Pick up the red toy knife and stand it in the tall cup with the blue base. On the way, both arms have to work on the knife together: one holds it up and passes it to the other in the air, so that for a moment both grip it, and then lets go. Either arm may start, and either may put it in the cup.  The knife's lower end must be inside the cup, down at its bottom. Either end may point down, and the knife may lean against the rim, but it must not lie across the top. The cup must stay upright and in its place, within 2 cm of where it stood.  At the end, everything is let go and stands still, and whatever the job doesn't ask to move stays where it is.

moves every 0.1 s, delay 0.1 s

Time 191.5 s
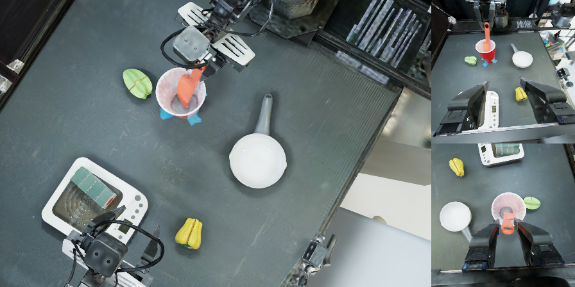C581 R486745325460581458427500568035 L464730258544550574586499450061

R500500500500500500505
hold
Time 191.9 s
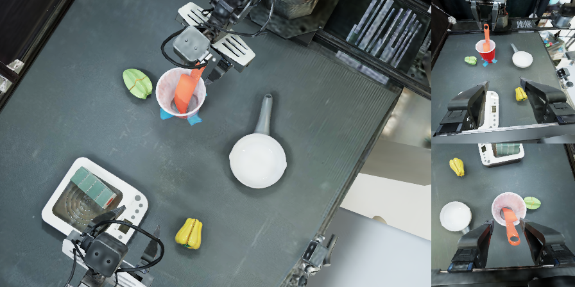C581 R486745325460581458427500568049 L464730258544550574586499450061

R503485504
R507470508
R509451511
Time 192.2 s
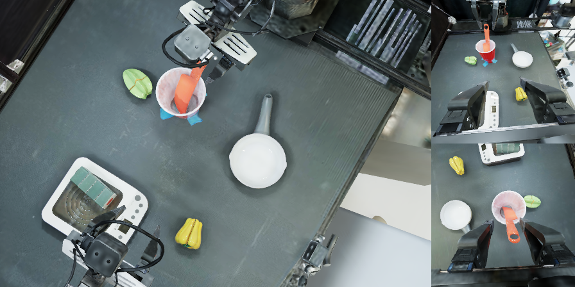C581 R487743326461582458427500568049 L464730258544550574586499450061

R511440513
R506456509
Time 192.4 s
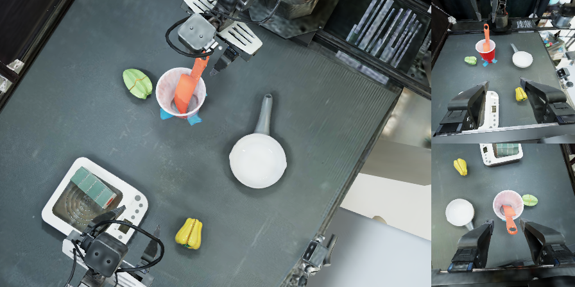C581 R488738327461582458427500568049 L464730258544550574586499450061

R501476504
R498491500
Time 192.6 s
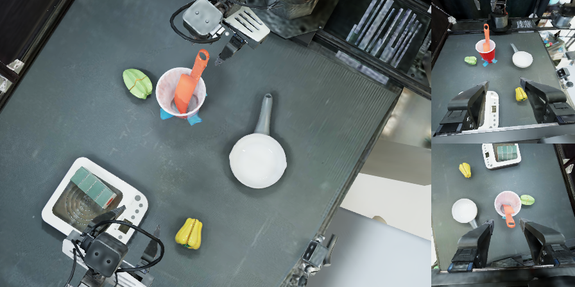C581 R491729330461582458427500568049 L464730258544550574586499450061

R497493499
R496494499
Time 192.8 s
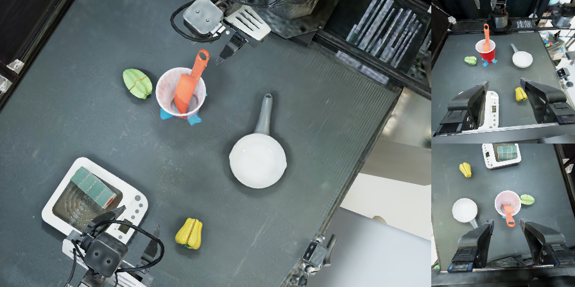C581 R491728330461582458427500568049 L464730258544550574586499450061

R496494499
R497495500
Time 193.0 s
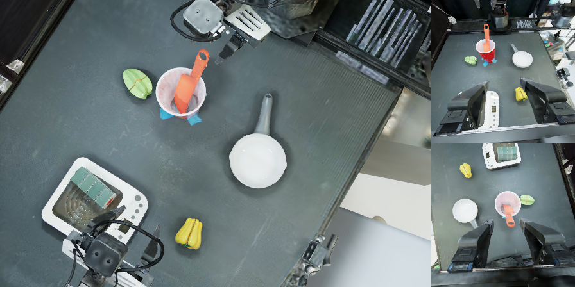C581 R491728330461582458427500568049 L464730258544550574586499450061

R498497500
R498498500
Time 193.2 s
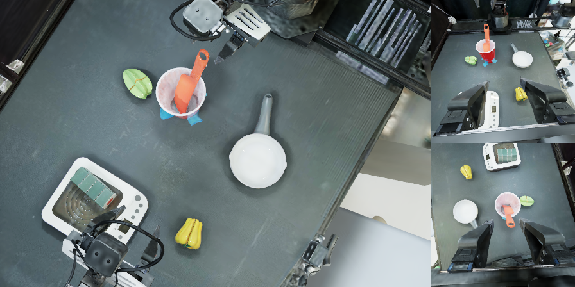C581 R491727329460581457427500568049 L464730258544550574586499450061

hold
hold
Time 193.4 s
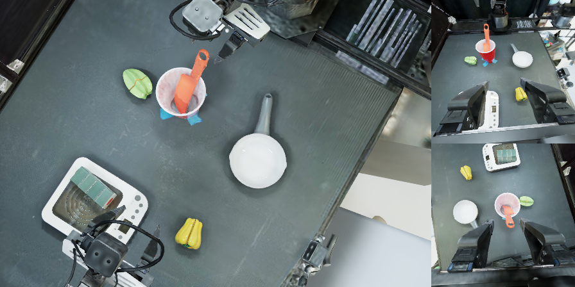C581 R490726329460581457427500568049 L464730258544551574586499450061

hold
hold
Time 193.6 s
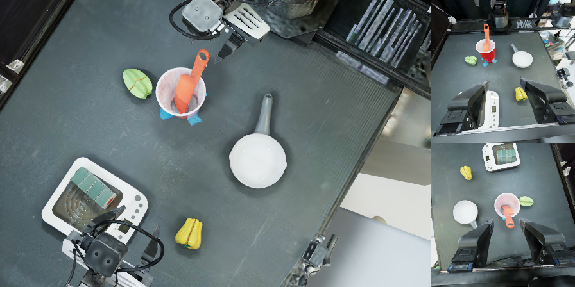C581 R490726329460581457427500568049 L464730258544551574586499450061

hold
hold
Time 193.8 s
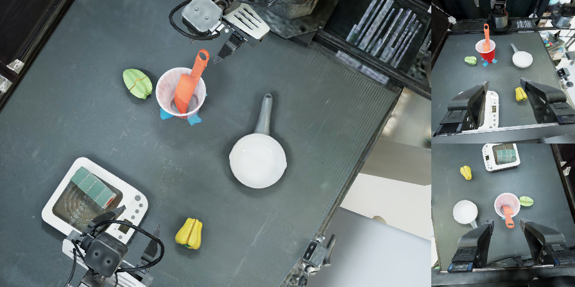C581 R490726329460581457427500568049 L464730258544551574586499450061

hold
hold
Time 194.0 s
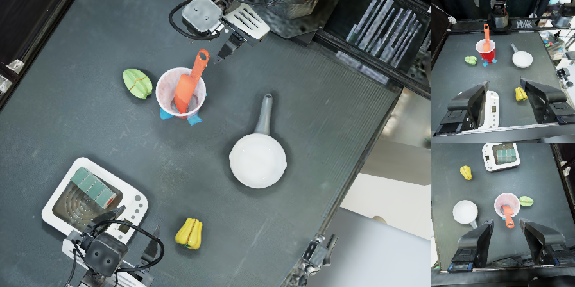C581 R490727329460581457427500568049 L464730258544551574586499450061

hold
hold
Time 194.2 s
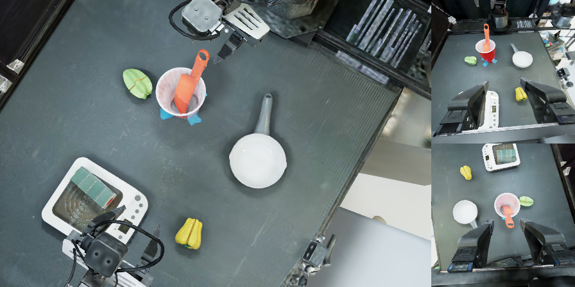C581 R490727329460581457427500568049 L464730258544551574586499450061

hold
hold
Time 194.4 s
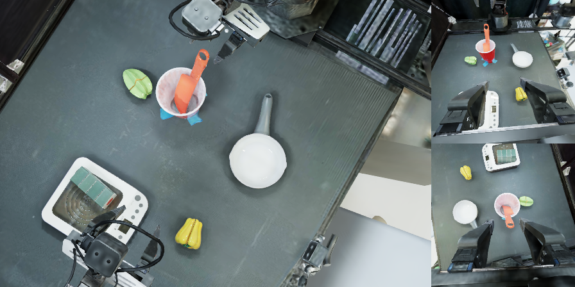C581 R490727329460581457427500568049 L464730258544551574586499450061

hold
hold
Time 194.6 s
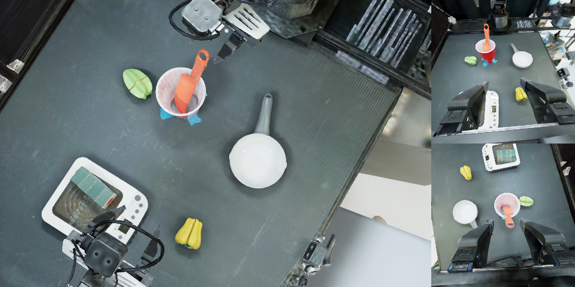C581 R490727329460581457427500568049 L464730258544551574586499450061

done
